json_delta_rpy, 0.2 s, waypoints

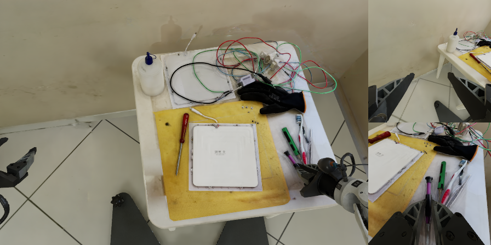R 312 -332 22, 57 29 -77, 45 -89 -1, 13. L 364 410 208, 77 -28 -58, -37 -93 -3, 82. Camera 120 25 846, 40 -3 -92, -6 -100 0

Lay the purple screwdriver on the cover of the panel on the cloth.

{"right": {"position": {"x": -0.5, "y": -0.6, "z": 33.8}, "rotation": {"roll": 0.1, "pitch": -0.1, "yaw": 0.0}, "grip": 0.00}}
